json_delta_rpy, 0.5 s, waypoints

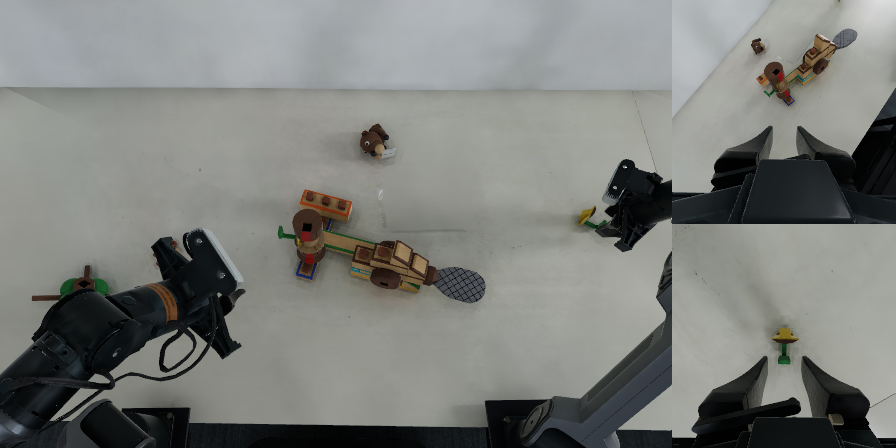R 382 -504 38, 15 21 -97, 83 -55 0, 41. L 193 151 231, 46 -35 -82, -79 -58 -20, 29. Camera 2 2 849, 42 1 -91, 1 -100 0

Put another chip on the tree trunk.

{"right": {"position": {"x": 1.5, "y": 1.8, "z": -18.5}, "rotation": {"roll": -0.1, "pitch": 0.3, "yaw": -0.3}, "grip": 0.40}, "left": {"position": {"x": -0.2, "y": -0.3, "z": 0.0}, "rotation": {"roll": 0.0, "pitch": 0.0, "yaw": -0.1}, "grip": 0.30}}
